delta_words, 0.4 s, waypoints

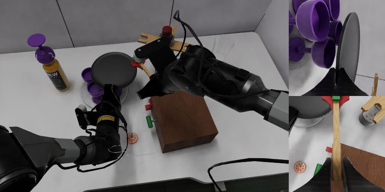R 35 472 319, -22 87 45, 86 -5 51, 11. L -99 573 361, -1 31 95, -1 -95 31, 4. Camera 694, 0 86 51, 100 0 0

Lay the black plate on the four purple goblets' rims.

R right 0 tipaway 0 close 11 L left 22 down 1 away 3 ccw 8 close 4
